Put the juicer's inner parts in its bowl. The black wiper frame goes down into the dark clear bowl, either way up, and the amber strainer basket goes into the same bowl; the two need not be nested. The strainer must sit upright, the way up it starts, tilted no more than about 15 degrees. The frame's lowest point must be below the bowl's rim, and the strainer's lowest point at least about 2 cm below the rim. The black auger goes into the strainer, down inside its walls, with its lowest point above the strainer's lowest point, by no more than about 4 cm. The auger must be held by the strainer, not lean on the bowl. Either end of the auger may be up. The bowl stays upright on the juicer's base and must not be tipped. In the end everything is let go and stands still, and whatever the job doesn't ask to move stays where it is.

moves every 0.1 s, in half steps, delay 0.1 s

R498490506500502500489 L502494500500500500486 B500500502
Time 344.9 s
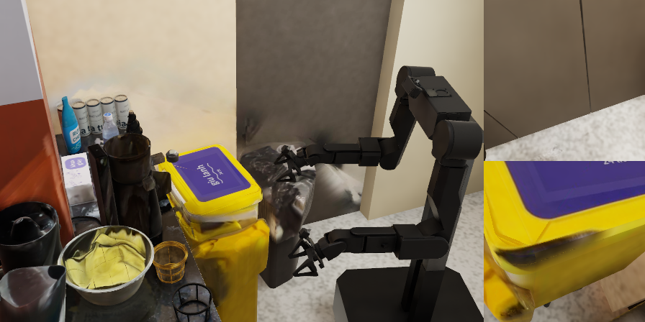C534 R531843739416554504494483598099e648819751 L538840599415550486493515599099e656819601

R493482512500504500489 L504492502502502498486
R486456525498506500476 L508478501502502496471
R477428537496510502483 L510464497502502496479
R473430538497508508492 L506468494502500500490
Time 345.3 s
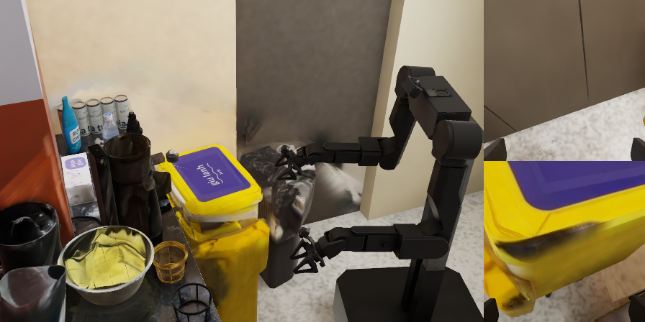C534 R531840741419559506496484599069e647819752 L539838599417554487494514599062e656819600

R469418546498510506493 L509458491502500498481
R472414556496514500493 L517448493503502492481
R459384569496516506500 L519422487502502494484
R457376573496516506500 L519410485504502494495
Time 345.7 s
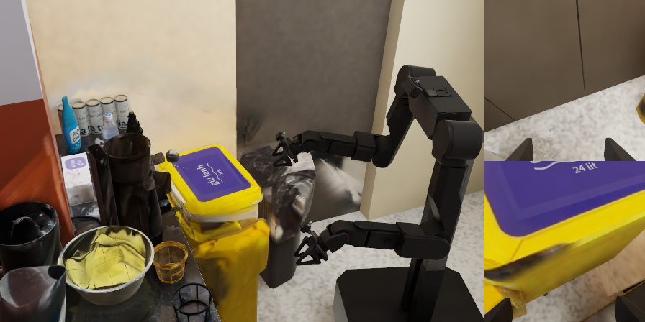C534 R527827749421561509502487599062e640817755 L543831599422561489496512599040e656818598

R461386574496516504500 L517404485502502494500
R463392572494516504500 L517402485502504496500
R463394574494516504500 L519406485502504496500
R463394578496516502500 L521410483500502494500
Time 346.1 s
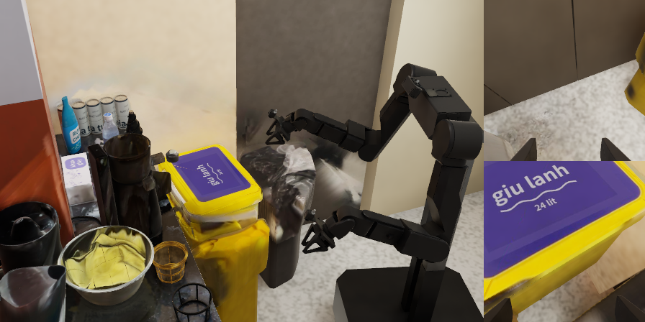C534 R520808761424563514511491599062e628811759 L548816597428569493499509600037e653816593

R463400580496518500500 L521410487502502494500
R460406582494518500500 L523408488502502496500
R462416582492516497500 L525410484502502496500
R462418584492518497500 L525412484502502494500e481416364
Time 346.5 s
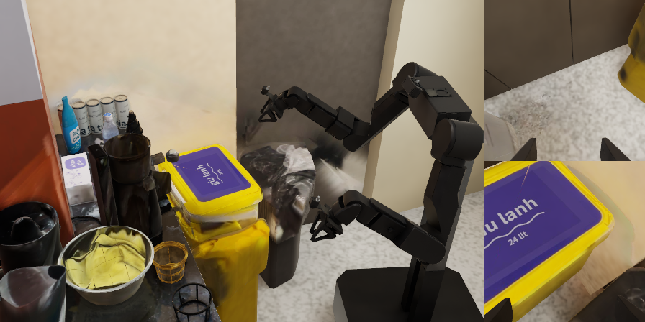C534 R513790774426565520520493598062e615802765 L554801596435576497502505600037e649808582

R464418586492518497500 L525414484502502494500e488350295
R464420582492518495500 L536420472485508489500
R464424584492518495500 L531430492493508491500
R462426584492516495500 L525440510501510492500e484372417
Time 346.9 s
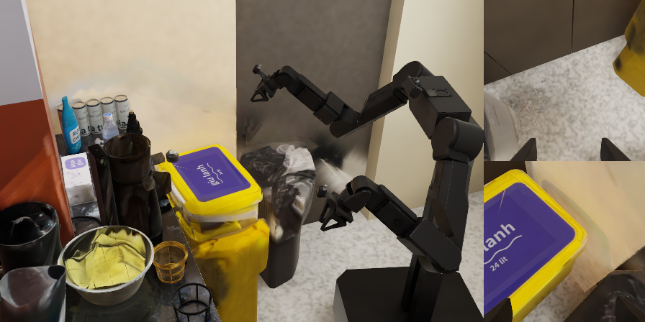C534 R506773787430567524529496596062e603790771 L559785591439579500501501600037e646785555

R473446568494514496500e466432534 L520460501498508494500e492404443
R485468549496510496500e482452527 L513468489490502499500
R490486527498504496500 L508486507500502498500
R489494517496504496500 L507492515502506496500e495464486
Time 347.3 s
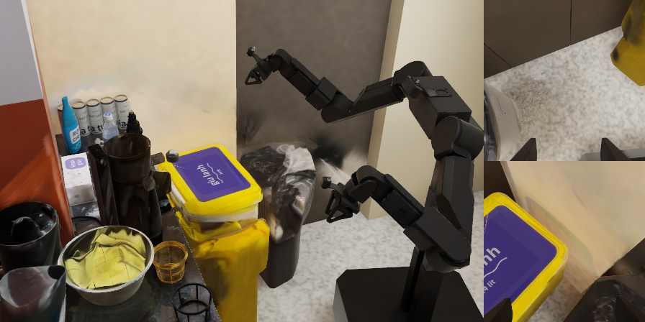C534 R502765798433569527536498593062e597780775 L562779590442582500502502600037e645769546

R489486513 L504490506e497452480
R493484516 L506488494494502500500
R497492516 L506496502
R497492514498504498500 L503498508e499468488
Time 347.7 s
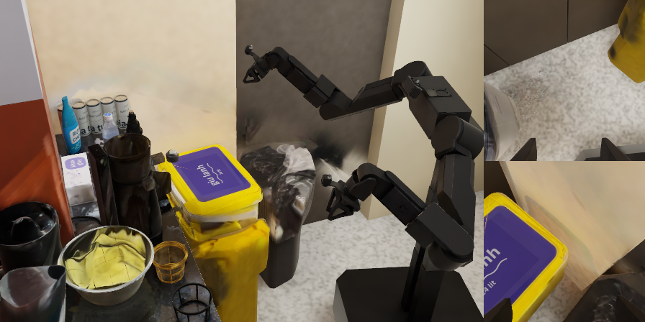C534 R501763799434570527537499593062e595777776 L563777590443582501503501600037e645763543

R495488514 L504496506e499456484
R493484516e497476516 L506488496
R497486518e501478518 L506494502500502498500
R499494514 L505500508e498480494
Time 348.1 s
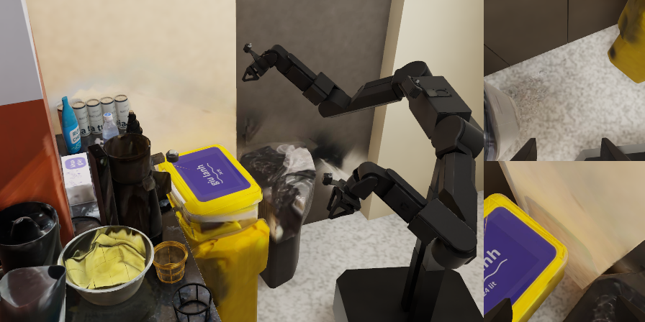C534 R500762801435571527537499593062e595775777 L563776590443582501503501600037e645758541

R497496508 L502500506e498480494
R498496504
R498496504
R498496502 L502502504
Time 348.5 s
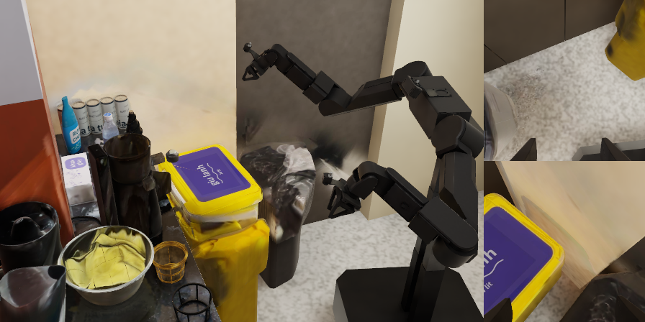C534 R500762801435571527537499593062e595774778 L563776590444583502503500600037e645757541

R498496504 L502502504
R500496502
R500498502
hold
B505502500
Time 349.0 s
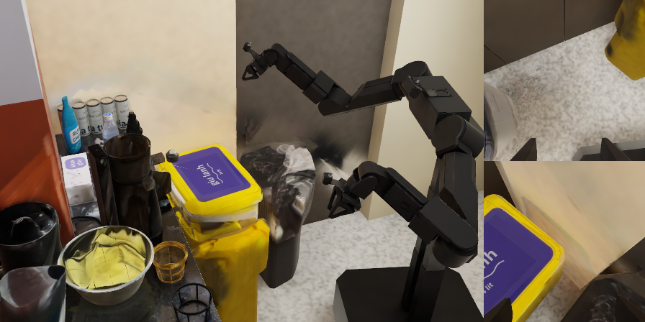C534 R500761801435571527538499593062e594774777 L563776591444583502504500600037e644756541

B509503501
B514505502
B518506502
B519507502
B519507502
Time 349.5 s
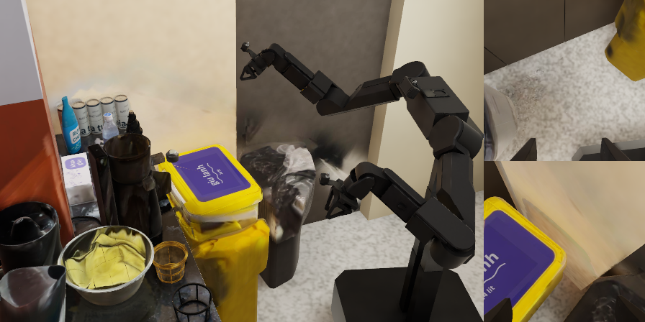C534 R496761800435571527538499593062e591774777 L560776590444583502504500600037e641756540

B519507502
B519507502
B519507502
B519507502
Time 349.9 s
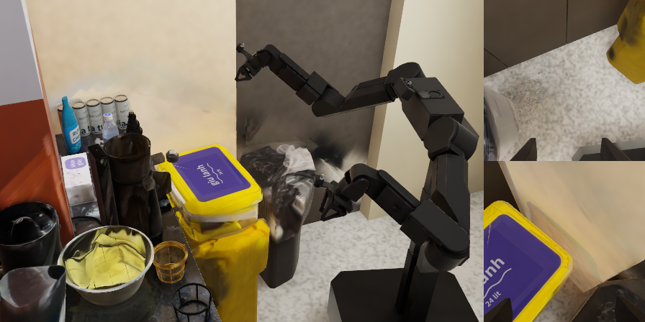C534 R491761798435571527537499593062e586774774 L556776587444583502503500600037e637756538

B519507502
B519507502
B519507502
B519507502
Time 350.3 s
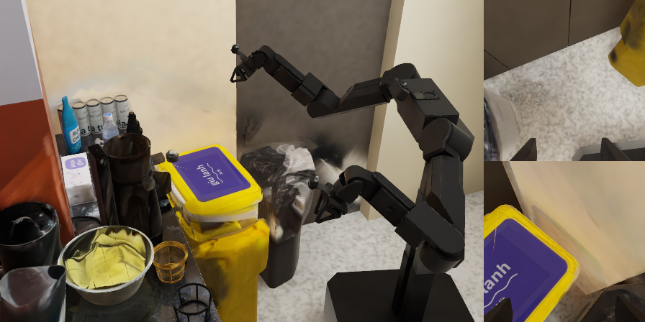C534 R486761795435571527537499593062e581774772 L551776585444583502503500600037e633756536

B519507502
B519507503
B519507503
B519507502
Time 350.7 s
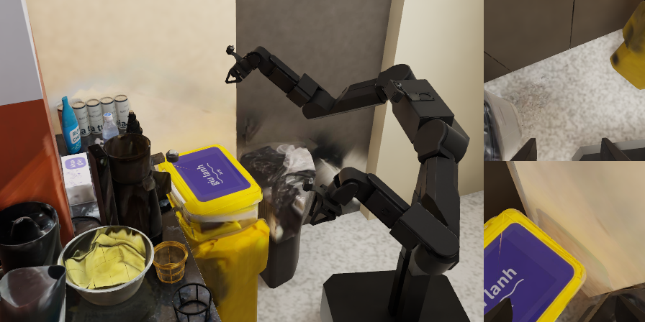C534 R481761792434571527536499593062e576774770 L547776582444583501502500600037e629756533

B519507502
B519507502
B519507502
B519507502
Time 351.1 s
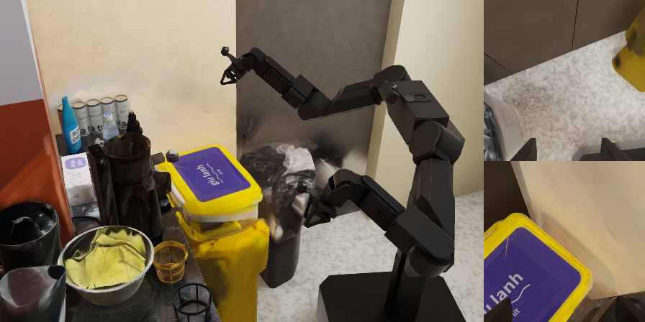C534 R476761790434571526536499593062e571774767 L543776580444583501502500600037e625756531

B519507502
B519507502
B519507502
B519507503
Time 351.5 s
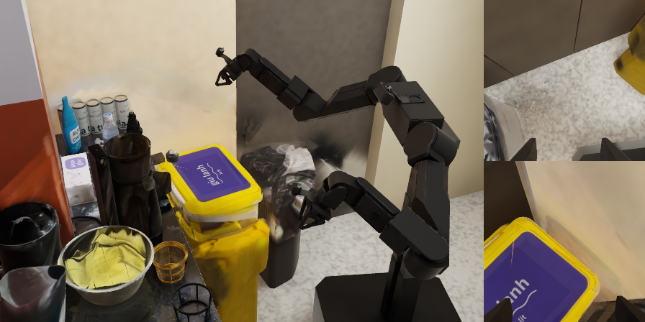C534 R471761787434571526536499593062e566774765 L539776577444583501502500600037e621756529

B519507503
B519507502
B519508502
B519508502
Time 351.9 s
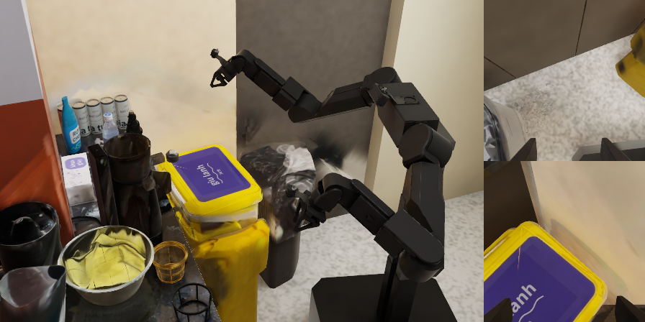C534 R466761784434571526535499594062e561774763 L535776575444583501501500600037e617756527

B519507502
B519507502
B519507502
B519507502
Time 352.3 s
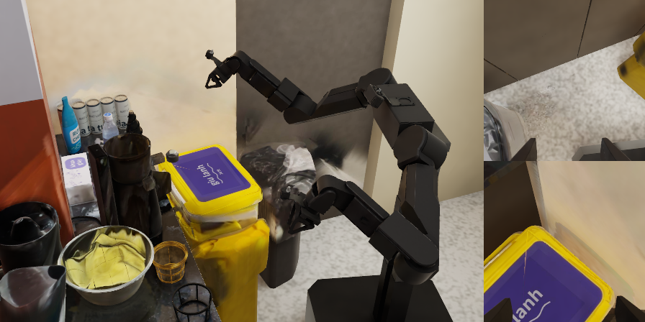C534 R461761781434571525535499594062e556774760 L530776572444583501501500600037e613756525

B519507502
B519507503
B519507503
B519507502
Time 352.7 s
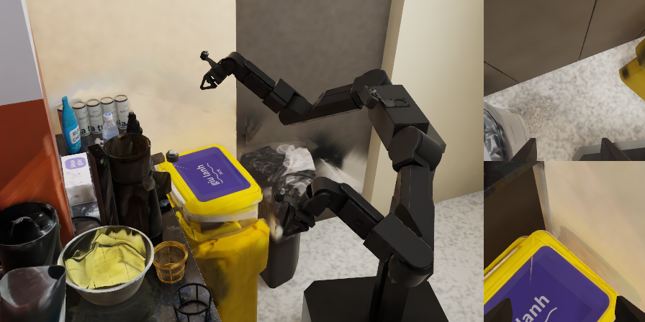C534 R456761778434571525535499594062e551774758 L526776570444583500500500600037e609756523

B519507502
B519507502
B519507502
B519507502
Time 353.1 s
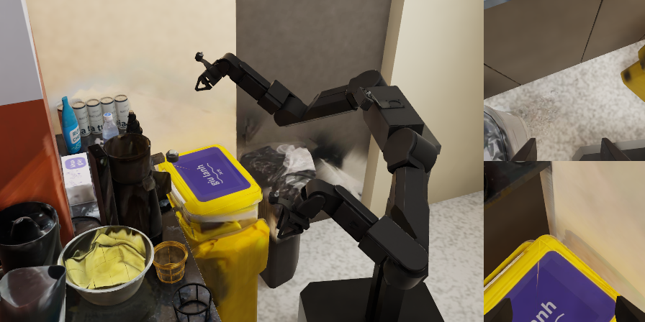C534 R451761776434571525534499594062e546774755 L522776567444583500500500600037e605756520

B519507502
B519507502
B519507502
B519507502
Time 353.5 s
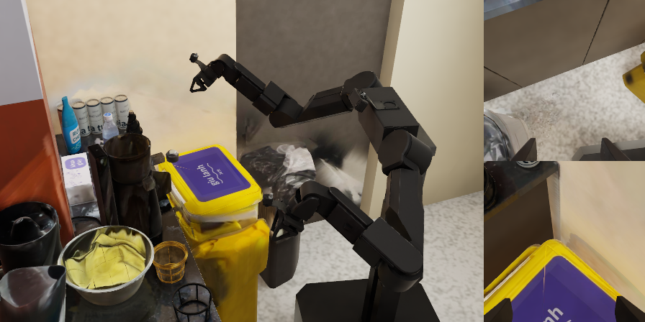C534 R446761773434571525534499594062e542774753 L518776565444583500500500600037e601756518

B519507503
B519507502
B519507502
B520507502
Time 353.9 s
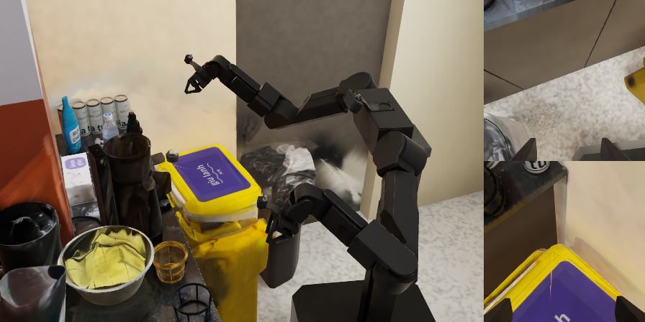C534 R441761770434571524533499594062e537774750 L514776562444583500499500600037e597756516

B519507502
B519507502
B519507503
B519507503
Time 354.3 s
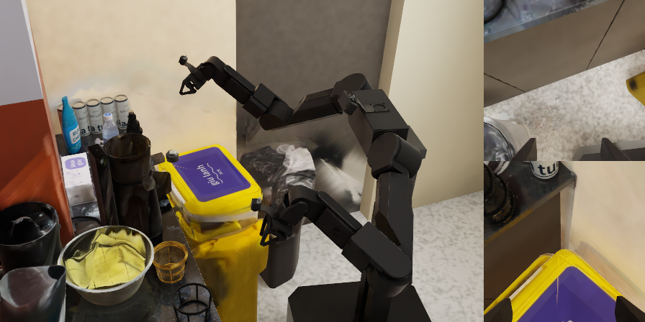C534 R436761767433571524533499594062e532774748 L509776560444583499499500600037e593756514

B519507502
B519507502
B519507502
B519507502
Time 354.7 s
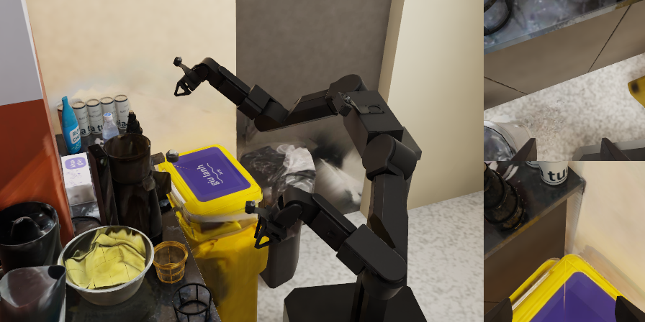C534 R431761764433571524533499594062e527774745 L505776557444583499498500600037e589756511

B519508502
B519508502
B519507502
B520507502
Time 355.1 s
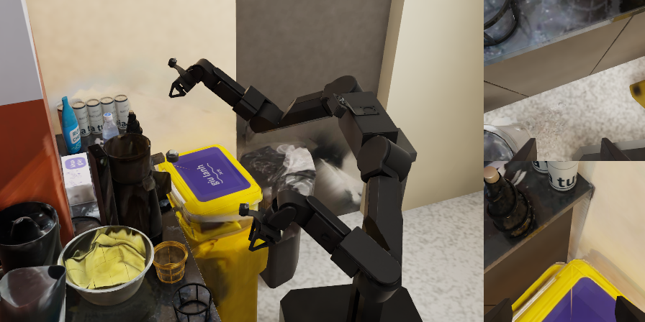C534 R426761761433571524532499595062e522774743 L501776554444583499498500600037e585756509

B520507502
B519507502
B519507502
B519507503
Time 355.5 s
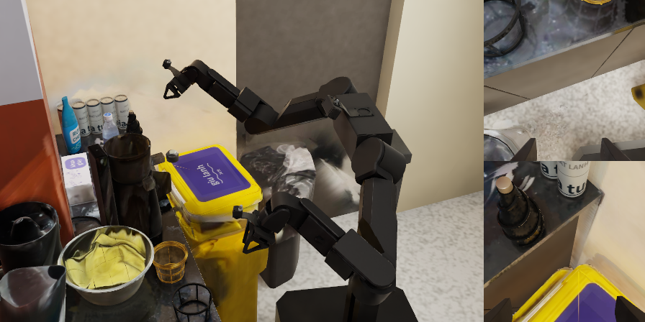C534 R421761758433571523532499595062e517774740 L497776552444583499498500600037e581756507

B519507503
B519507502
B519507502
B519507502
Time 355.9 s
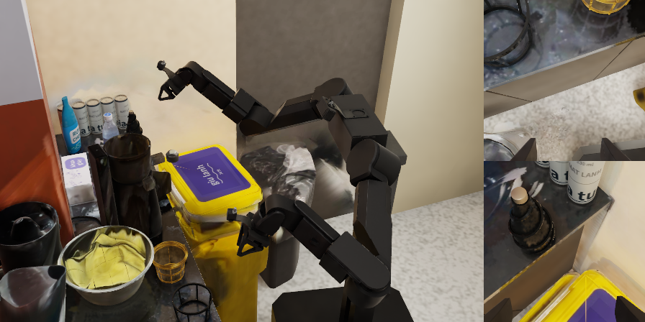C534 R416761755433571523532499595062e512774738 L493776549444583499497500600037e577756504

B519507502
B519507502
B519507502
B519507503
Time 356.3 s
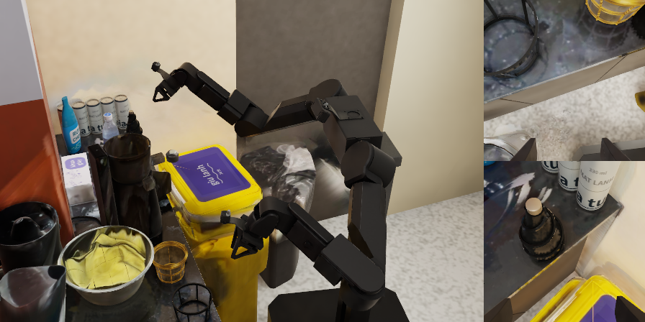C534 R411761752433571523531499595062e507774735 L489776546444583498497500600037e573756502

B519507502
B519507502
B519507502
B519507502
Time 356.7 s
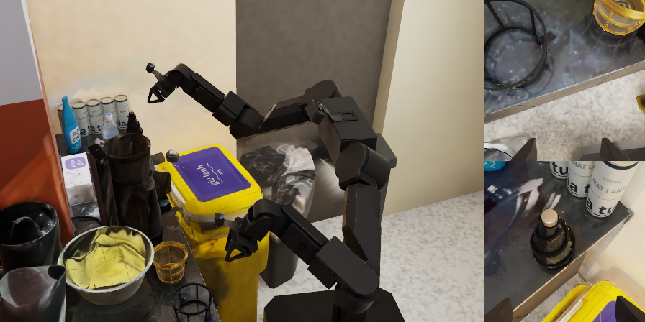C534 R406761749433571523531499595062e502774732 L485776544444583498496500600037e569756500

B519507502
B519507502
B515506502
B510504501
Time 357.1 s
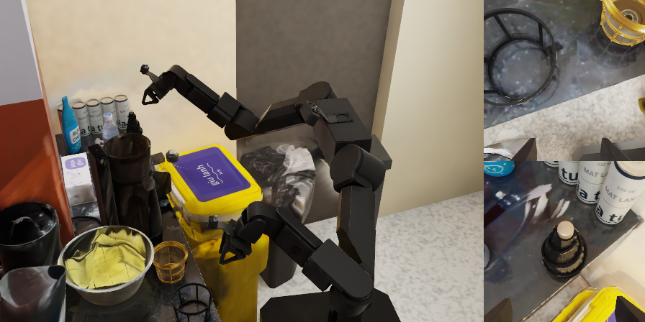C534 R401761746433571522530499595062e498774730 L480776541444583498496500600037e566756498

B506503501
hold
hold
hold
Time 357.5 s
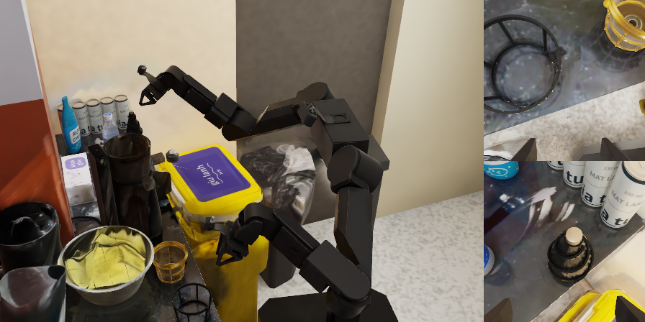C534 R400761745433571522530499595062e496774729 L479776540444583498496500600037e564756497

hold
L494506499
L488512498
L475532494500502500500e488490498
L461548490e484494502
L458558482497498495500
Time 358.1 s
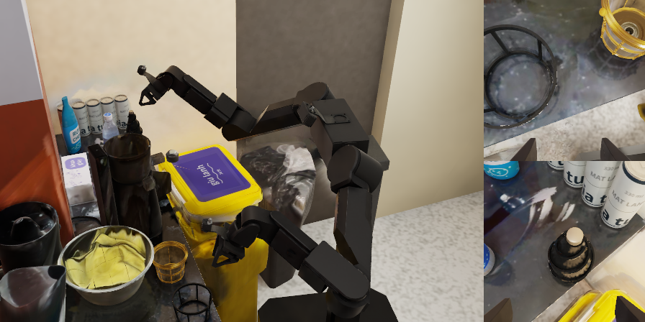C534 R400761745433571522530499595062e496774729 L475781541443582500499499600037e563757497

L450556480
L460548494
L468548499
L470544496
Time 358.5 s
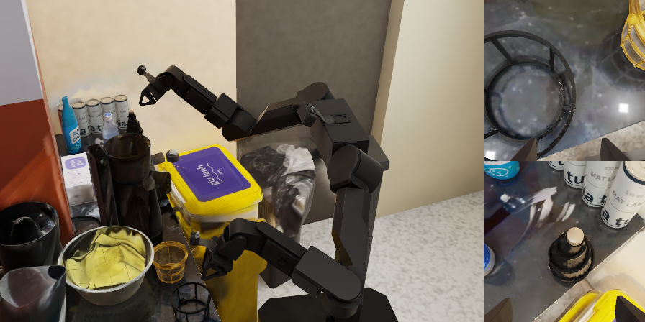C534 R399761745433571522530499595062e496774729 L467788537442582497497501600037e559759498

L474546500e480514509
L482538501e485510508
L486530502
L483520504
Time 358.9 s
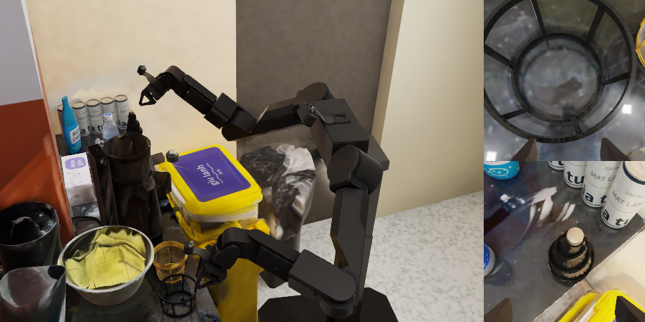C534 R399761745433571522530499595062e496774729 L464795536444582497497502600037e557761499

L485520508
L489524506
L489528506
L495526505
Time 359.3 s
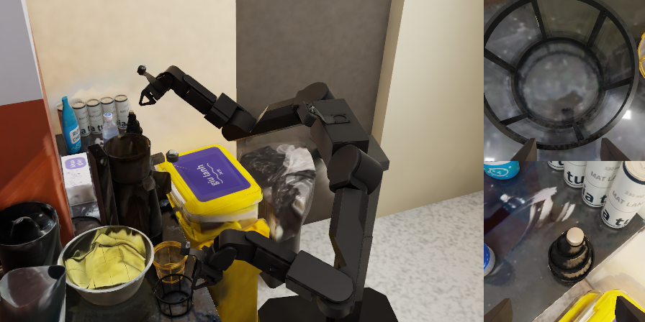C534 R399761745433571522530499595062e496774729 L461795536441581497497501600037e556762500

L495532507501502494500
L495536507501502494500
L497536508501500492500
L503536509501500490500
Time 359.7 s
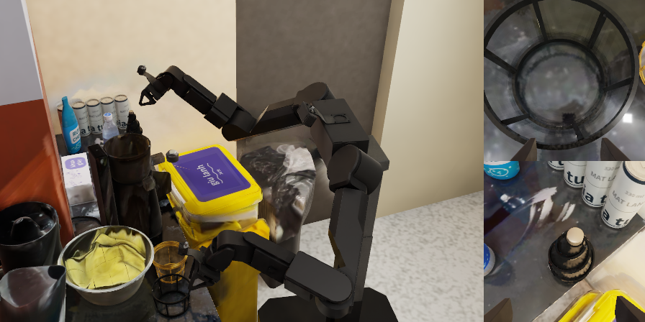C534 R399761745433571522530499595062e496774729 L459795536440580497497502600037e555762500

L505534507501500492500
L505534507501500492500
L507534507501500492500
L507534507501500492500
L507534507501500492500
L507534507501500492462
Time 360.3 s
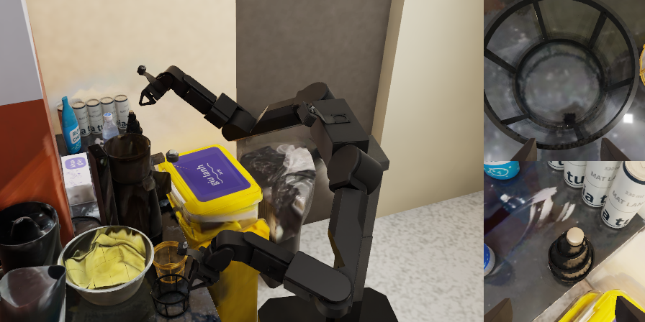C534 R399761745433571522530499595062e496774729 L459795536440580497497502600037e555762501

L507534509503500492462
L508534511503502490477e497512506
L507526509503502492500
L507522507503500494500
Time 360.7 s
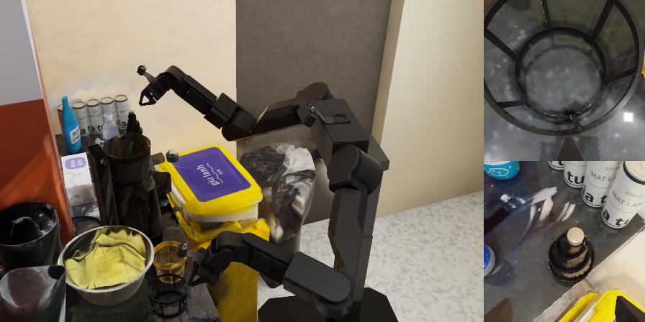C534 R399761745433571522530499595062e496774729 L459796536441581497497502600000e555762501

L505522507503500494500
L505522507503500494500
L505522507503500494500
L505522507503500494500
L505522507503500494500
L505522507503500494500
L505522507503500494500
L505522507503500494500
L505522507503500494500
L505522507503500494500
L505522507503500494500
L505522507503500494500
L505522507503500494500
L505522507503500494500
L505522507503500494500
L507516507503500494514
L511510508503502494507
L513500506503508494509
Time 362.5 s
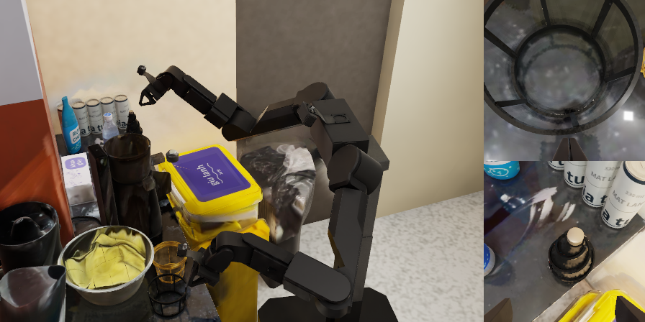C534 R399761745433571522530499595062e496774729 L460798536443582498498501600007e555762500

L508478503500516500500
L503464492500522502509
L501458482499528504507
L492454473499528506508
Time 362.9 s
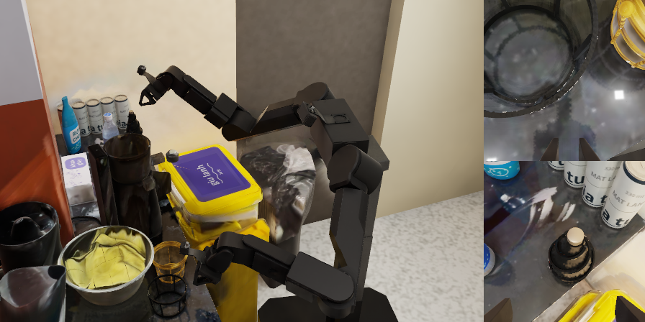C534 R399761745433571522530499595062e496774729 L463797540447584511519499598014e557760499

L490458470499528504505
L490462472499528504508
L488462472501528504506
L490464472501528504508
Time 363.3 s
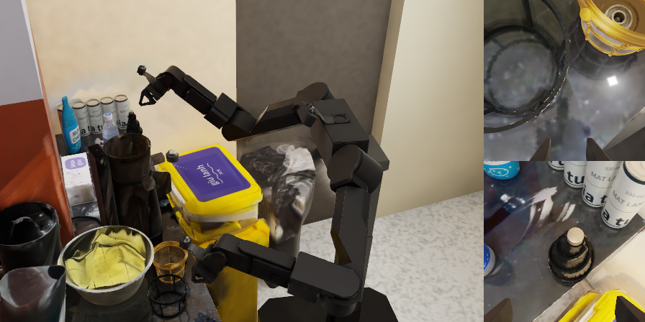C534 R399761745433571522530499595062e496774729 L463793540453584526545498589023e558755497

L488464470499528504506
L492466473500528502508
L490468474500528502505
L490476482502526502506
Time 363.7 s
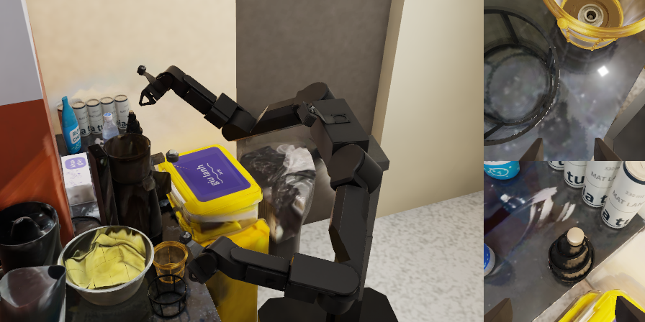C534 R399761745433571522530499595062e496774729 L463787536460584536566498575031e556752497

L488478488502522502500
L488484496502516500500
L488486500502508502500
L492490499
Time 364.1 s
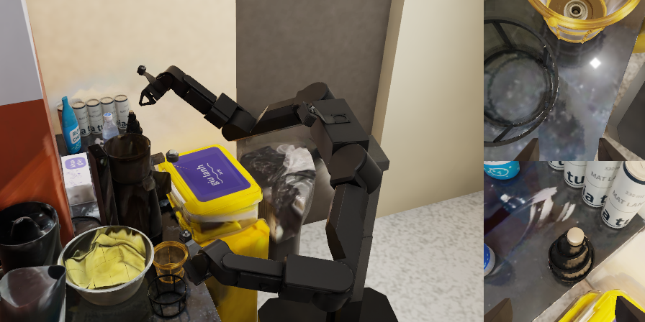C534 R399761745433571522530499595062e496774729 L463785535465584542574497567034e553750498

L494492501
L493492503
L493490503
L493490505
L495492503
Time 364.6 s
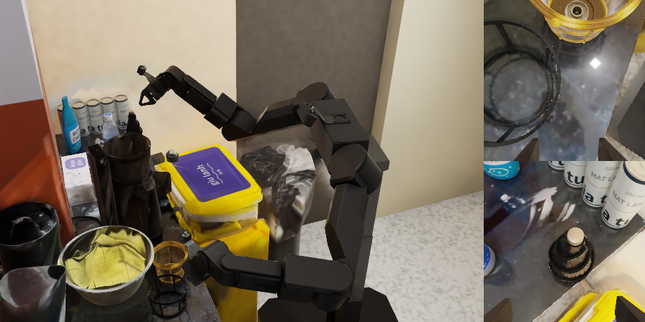C534 R399761745433571522530499595062e496774729 L462785535465584542575498567034e553750498

L497496504
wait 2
L493504503
L489510504
L480524511502502502500
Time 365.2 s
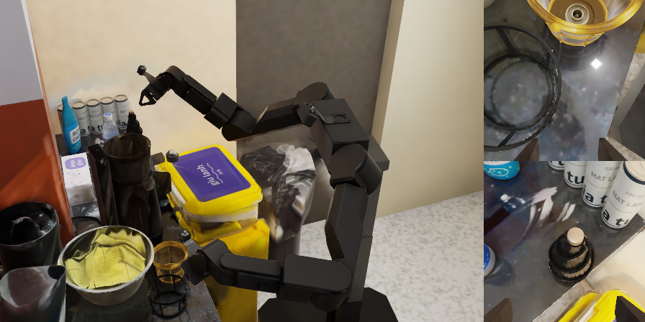C534 R399761745433571522530499595062e496774729 L461786536465584542575498566034e551751498

L476536515
L475546519500500500500
L481546517
L488544514
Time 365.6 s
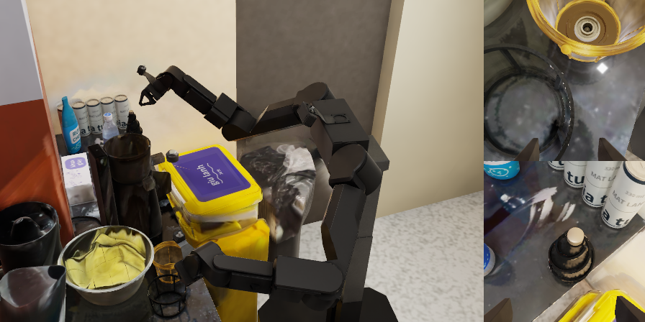C534 R399761745433571522530499595062e496774729 L455791539463583542576501565034e547754500

L493536507500498498500
L497532506
L501530506
L499528508
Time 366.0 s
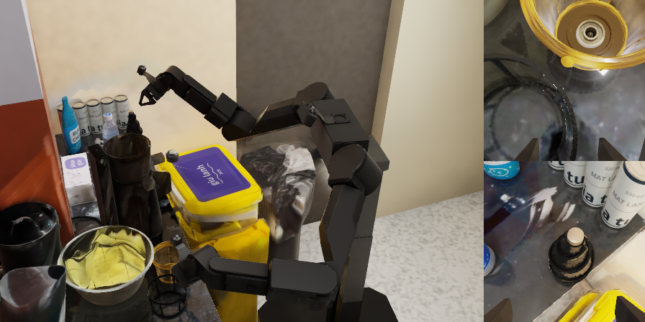C534 R399761745433571522530499595062e496774729 L453795541462582542576502565034e545757502

L499528508
L499528506
L502524502
L504524503
